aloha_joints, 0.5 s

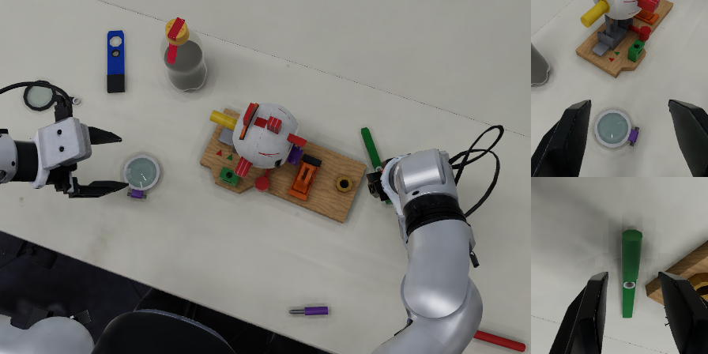R joints -91 -40 100 43 -92 -55 -24, 358 -147 33, 16 11 -98, -56 83 0, 35. L joints -79 110 -102 -10 -70 -10 -47, 247 200 130, 39 -71 -58, -87 -49 1, 56. Camera 84 -55 941, 24 8 -97, 31 -95 0
[-1.384, 1.923, -1.778, -0.177, -1.228, -0.181, -0.828, 0.69, -1.582, -0.691, 1.744, 0.745, -1.607, -0.968, -0.419, 0.42]

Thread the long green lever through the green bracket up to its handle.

[-1.384, 1.923, -1.778, -0.177, -1.228, -0.181, -0.828, 0.70, -1.531, -0.615, 1.767, 0.862, -1.637, -0.911, -0.466, 0.43]
